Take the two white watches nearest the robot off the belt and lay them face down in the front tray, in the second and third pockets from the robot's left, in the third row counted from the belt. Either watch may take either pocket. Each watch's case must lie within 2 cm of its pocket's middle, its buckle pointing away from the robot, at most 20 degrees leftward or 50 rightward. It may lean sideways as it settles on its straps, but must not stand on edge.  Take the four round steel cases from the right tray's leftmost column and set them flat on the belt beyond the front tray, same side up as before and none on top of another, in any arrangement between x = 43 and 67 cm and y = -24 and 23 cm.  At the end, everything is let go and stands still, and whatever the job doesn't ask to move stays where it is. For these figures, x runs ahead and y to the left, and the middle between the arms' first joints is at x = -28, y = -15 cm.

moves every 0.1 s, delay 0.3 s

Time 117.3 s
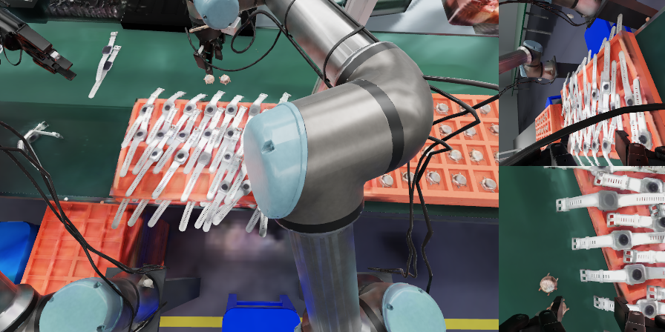C568 R477650387500600500461500408060 L389630363577550461455586522053

R544464402500495500500
R547472393500495500500
R549481386500495500500
R553490375500495500500
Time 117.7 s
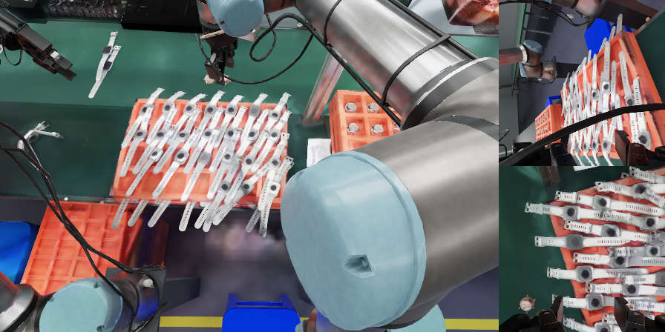C568 R488637362500600500465500406060 L389630363577550461455586522053

R543495400500496500500
R543504397500496500500
R542513399500496500500
R542520397500496500500
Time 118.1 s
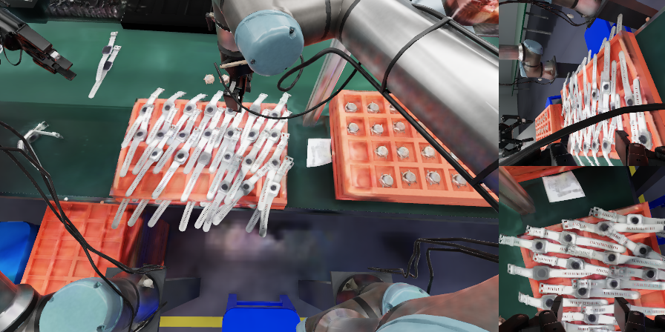C568 R499632336500600500469500405060 L389630363577550461455586522053

R540525400500496500500
R535528411500496500500
R529526427500497500500
R521522447
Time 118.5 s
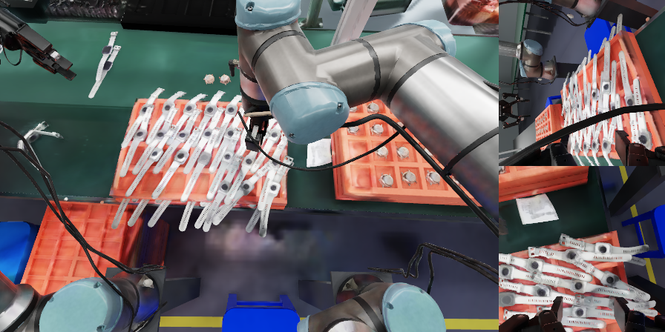C568 R509635312500600500472500404060 L389630363577550461455586522053

R514515466
R508510481
R504506490
R502503495
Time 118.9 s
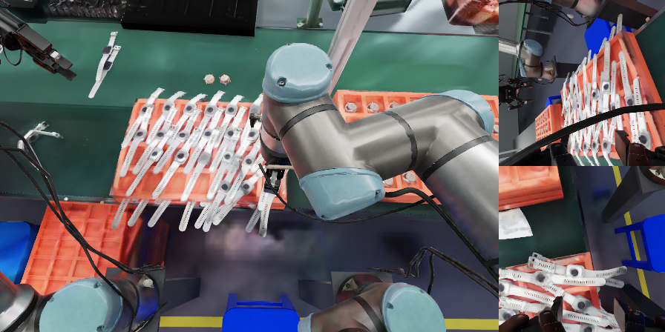C568 R516640295500600500474500403060 L389630363577550461455586522053

R501502498
hold
hold
hold
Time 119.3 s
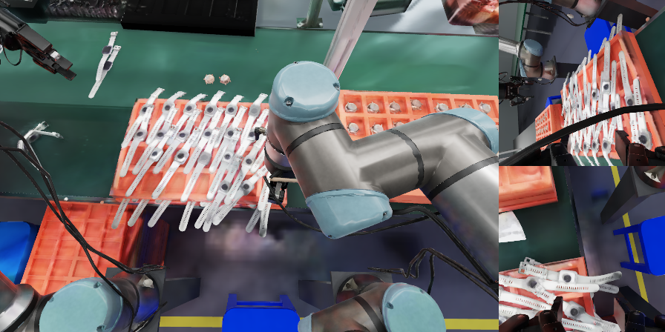C568 R516641293500600500474500403060 L389630363577550461455586522053

hold
R502501505
R508504519501498500500
R519509539501497500500
R533514562501495500500
R551520584502493500500
R571526599502491500500
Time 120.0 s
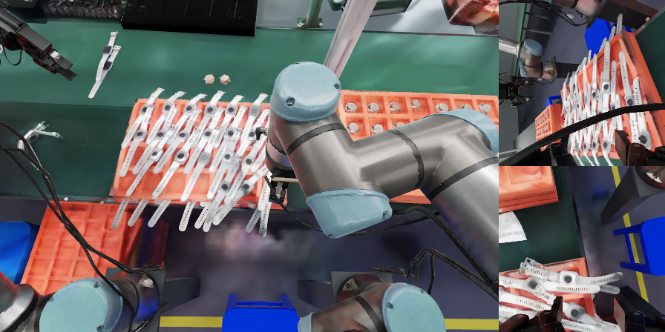C568 R518642295500600500475500403060 L389630363577550461455586522053

R561522581502493500500
R576527584502492500500
R590531583502492500500
R575525565501493500500
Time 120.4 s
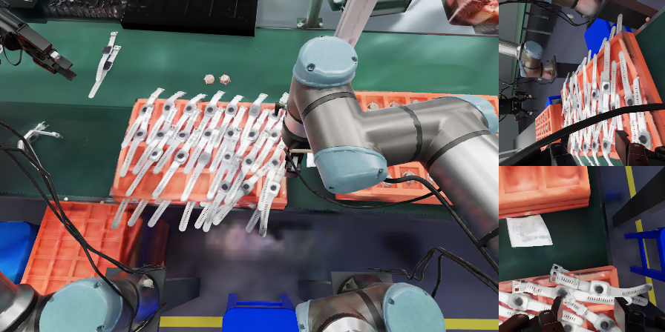C568 R530647315500600501481501402060 L389630363577550461455586522053

R589529565502493500500
R596531559502492500500
R602533554502492499500
R597531546502493499500
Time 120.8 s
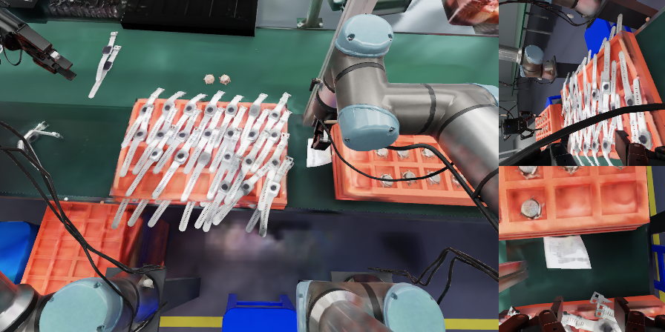C568 R549654332500600502487502401060 L389630363577550461455586522053

R579525533501495499500
R554517521501496500500
R533510512
R517505507
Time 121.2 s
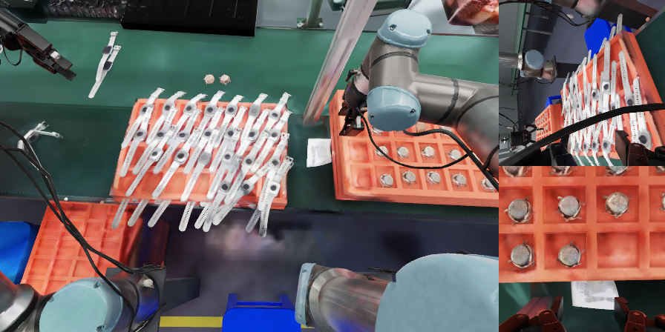C568 R572661345500600504493504400060 L389630363577550461455586522053

R508502504
R504501502
R501500502
hold
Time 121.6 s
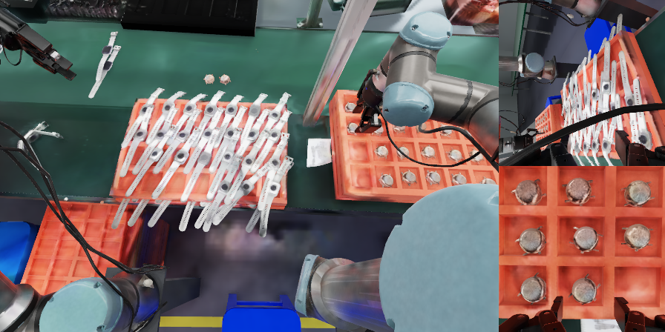C568 R579664347500600504495504400060 L389630363577550461455586522053

hold
hold
hold
hold
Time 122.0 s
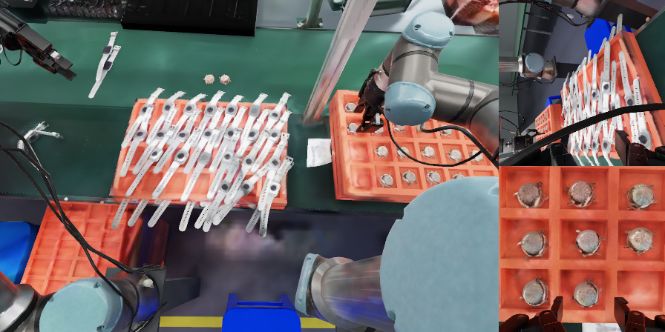C568 R580664348499600505495505400060 L389630363577550461455586522053

hold
hold
hold
hold
hold
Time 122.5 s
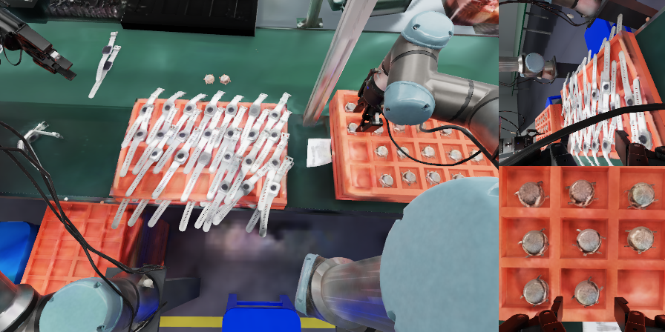C568 R579664348499600505495505400060 L389630363577550461455586522053

R501506500501500499481
R501511501502500499481
R500517503503500499481
R500521504503500500490
R500521503503500500492
R500520502
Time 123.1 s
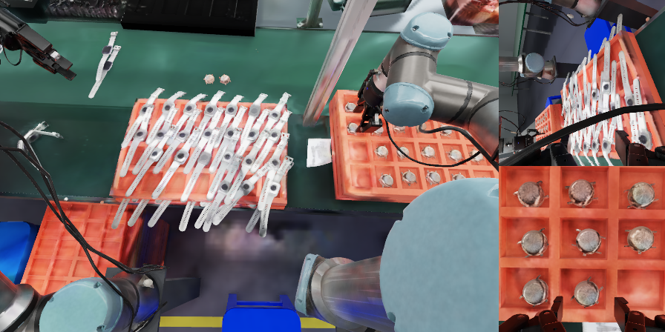C568 R580665348500600506495506400049 L389630363577550461455586522053

R500516501
R500513501
R500510501
R500508501
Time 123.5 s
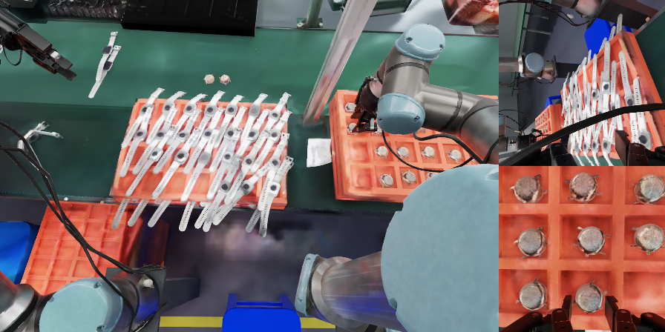C568 R580670349500600508495508400041 L389630363577550461455586522053

R500506502
R500504504
R500502506
R500501508
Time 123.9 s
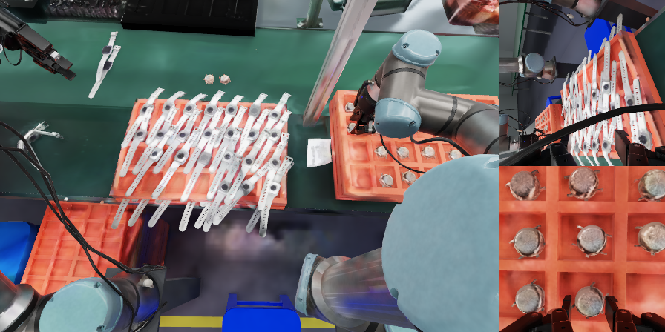C568 R580672349500600508495508400041 L389630363577550461455586522053

R501500507
R501500505
R500502501498500500500
R500503498496500500500
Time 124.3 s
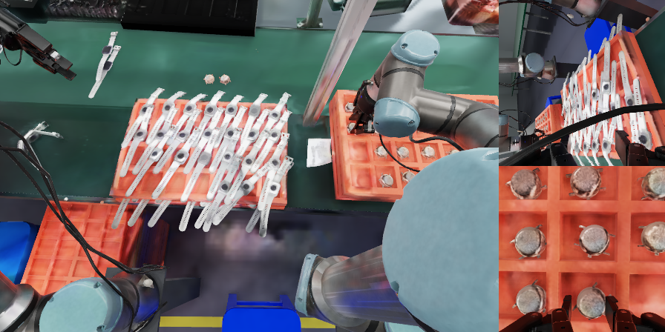C568 R580672350500600508495508400041 L389630363577550461455586522053

R500504498496500500500
R500505498496500500500
R500504499
R500504500
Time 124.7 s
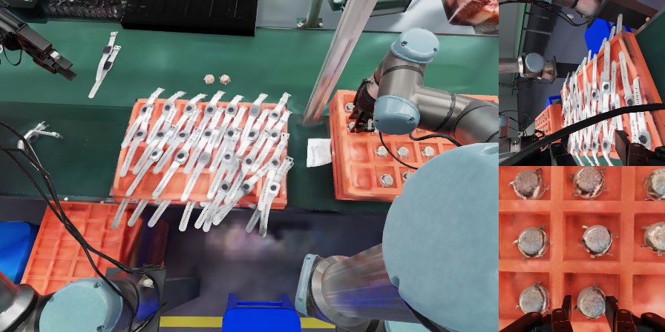C568 R580673350500600506495506400041 L389630363577550461455586522053

R500503500499500500460
R500503501500500500460
R500502501500500500460
hold
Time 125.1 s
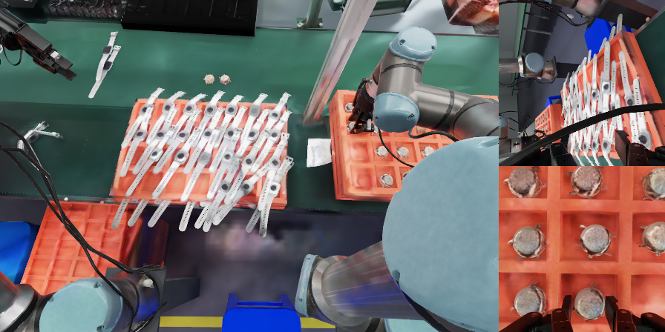C568 R580673350500600504495504400041 L389630363577550461455586522053

R500501501500500500465
R500501500500500500465
R500501500500500500465
hold
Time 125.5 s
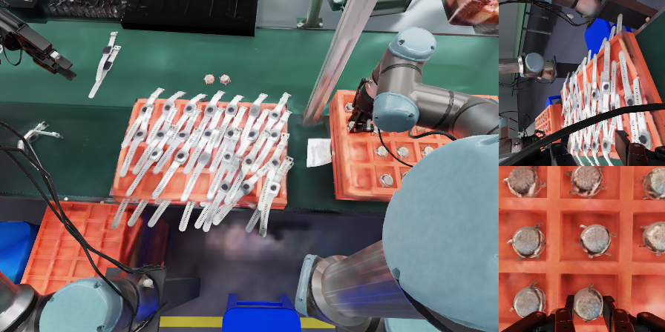C568 R580674350500600504495504400035 L389630363577550461455586522053

R500495500
R500489500
R500483500
R500480501
R500480496
R500481491
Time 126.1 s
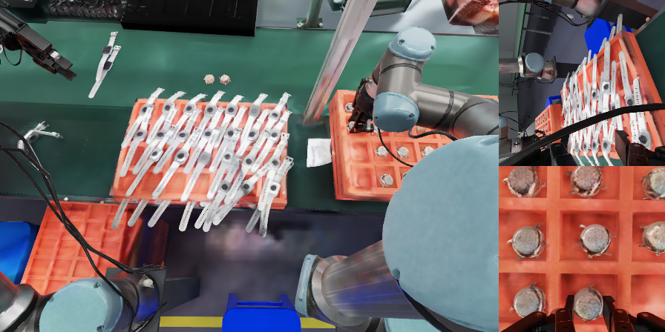C568 R580673350500600504495504400035 L389630363577550461455586522053

R500483486
R500483483
R500485480
R499488483
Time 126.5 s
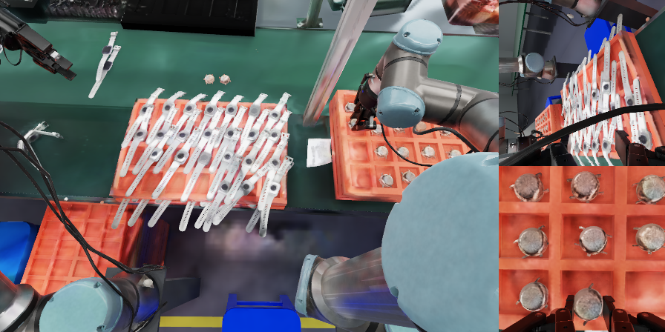C568 R579668349500600504495504400035 L389630363577550461455586522053

R500491488
R500495492
R500497496
R500498497
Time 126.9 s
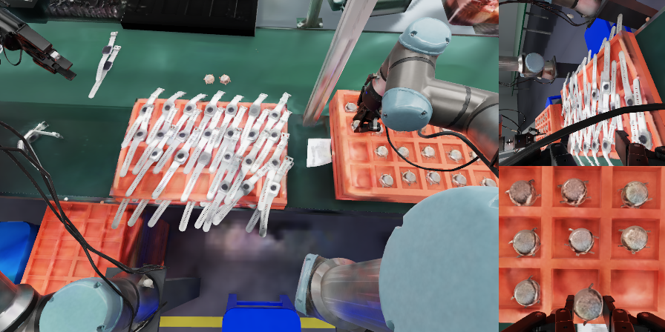C568 R579665345500600504495504400035 L389630363577550461455586522053

hold
hold
hold
hold
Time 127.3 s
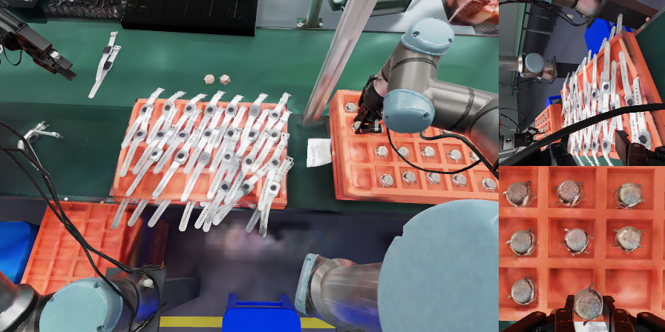C568 R579664344500600504495504400035 L389630363577550461455586522053

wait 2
R495498500
R481492498500502501490
R460483494499504501490
R436471488499505501490
R414460479499507501490
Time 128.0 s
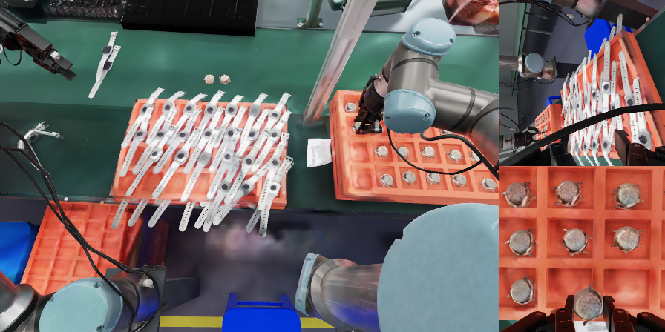C568 R579664343500600504495504400035 L389630363577550461455586522053

R397451467498508501490
R386445454498510500490
R410456460498508500490
R411454450498508500490
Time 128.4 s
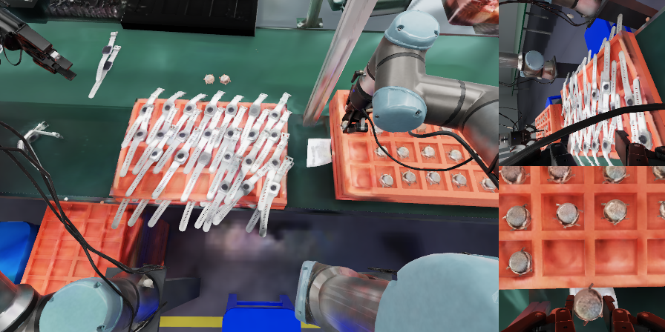C568 R563657340499600503490503401035 L389630363577550461455586522053

R415454442498508500490
R416452433499509500490
R422453429499508499490
R435458434499507499490
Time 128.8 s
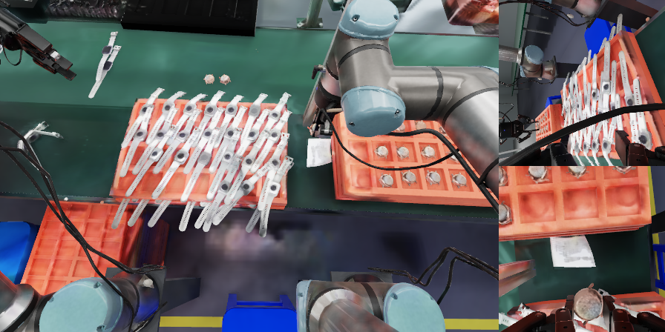C568 R539645329499600501483501401035 L389630363577550461455586522053

R452468447499506499490
R469479464499504500490
R482487479
R491493489
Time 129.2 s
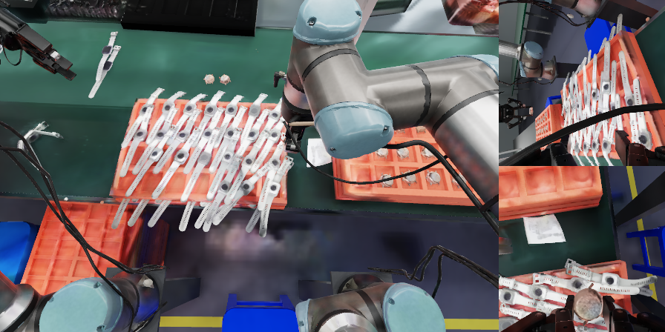C568 R521635313500600500477500403035 L389630363577550461455586522053

R495496495
R498498498
R499498499
hold
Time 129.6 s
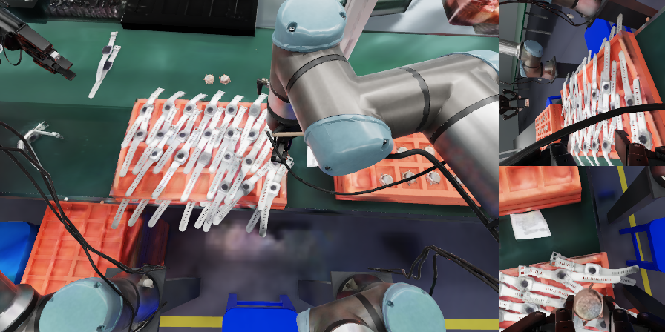C568 R517632308500600499475499403035 L389630363577550461455586522053

hold
hold
hold
R499500503
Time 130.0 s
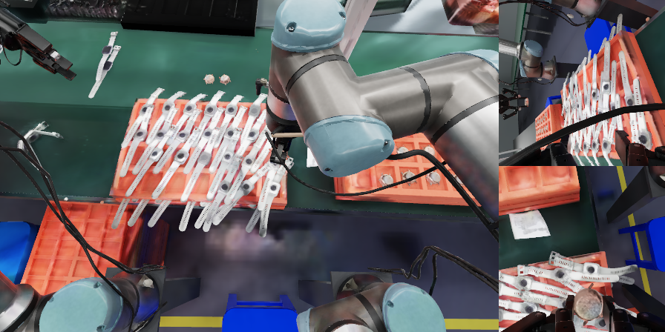C568 R517632308499600499475499403035 L389630363577550461455586522053

R496497511
R490493523500501500490
R484489539
R476486556500502500490
R468484572500503500490
R461486587501504500490
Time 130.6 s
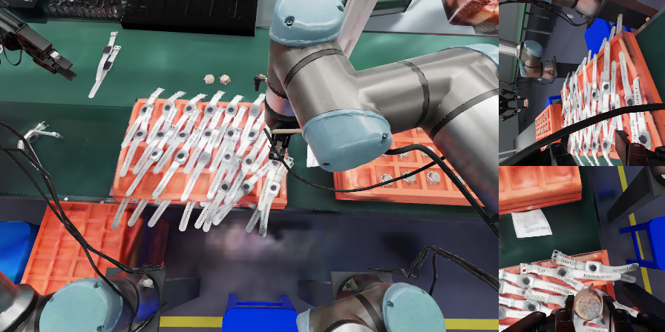C568 R515630311499600500474500403035 L389630363577550461455586522053

R453490599501505500490
R446497610501505500490
R440507617500505500490
R452509592500504500490
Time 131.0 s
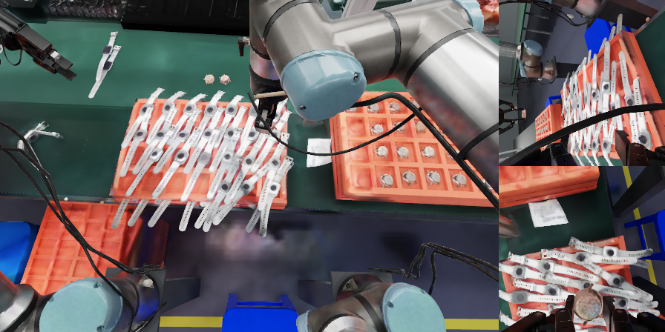C568 R508626329499600500472500404035 L389630363577550461455586522053

R449519594500504500490
R445529596500505500490
R437541604500505500490
R449536583500504500490
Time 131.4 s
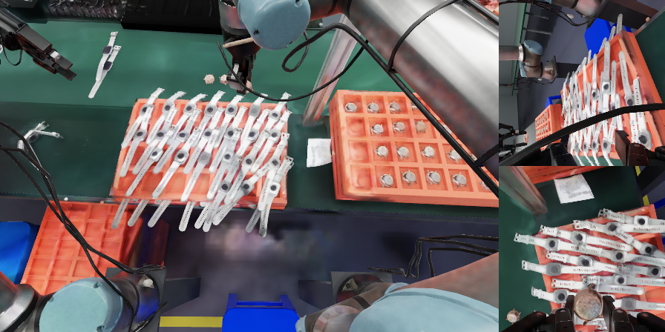C568 R495627354499600501468500405035 L389630363577550461455586522053

R445547583500504500490
R444557581500504500490
R439569582500505500490
R437580581500505500490
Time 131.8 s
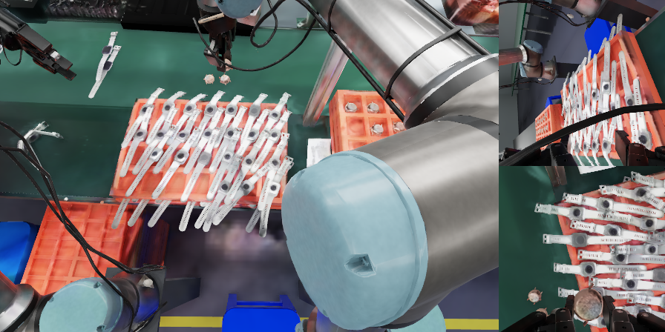C568 R482634376499600501465501406035 L389630363577550461455586522053

R452566560500504500490
R454569553500504500490
R457571546500504500490
R458575542500504500490
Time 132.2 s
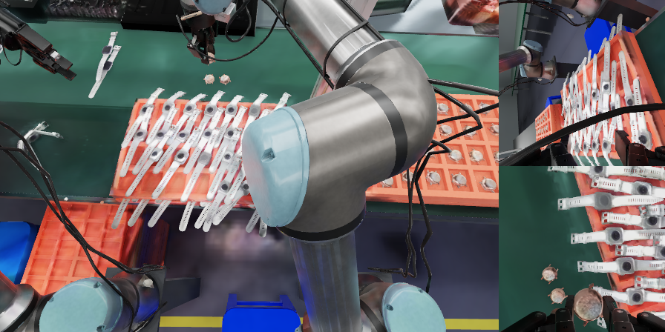C568 R468650396499600501461501408035 L389630363577550461455586522053

R460575537500504500490
R465570530500503500490
R472560522
R480545515
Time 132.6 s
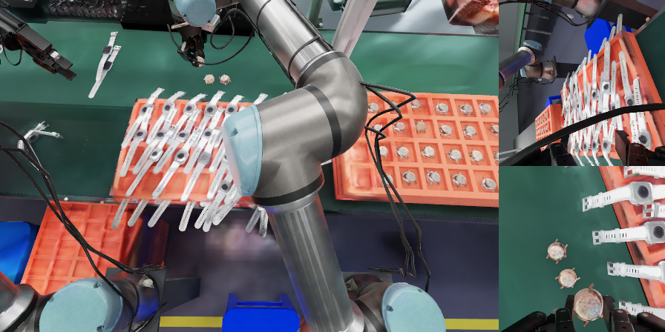C568 R457666407499600502458501409035 L389630363577550461455586522053

R488530509
R493519504
R497511502
R499507501
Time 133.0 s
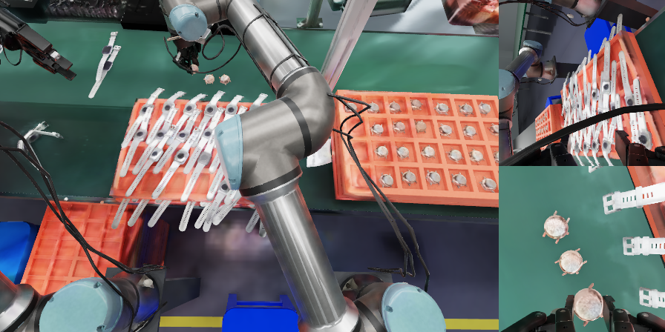C568 R451679412499600502457501410035 L389630363577550461455586522053

R500504500
R500503500
R500503500
R500502500
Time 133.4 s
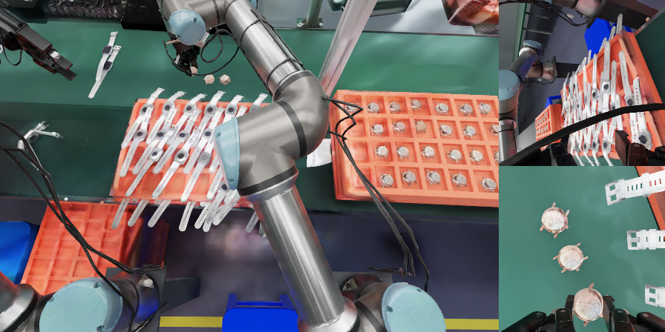C568 R450681413499600502457501410035 L389630363577550461455586522053

hold
hold
hold
hold
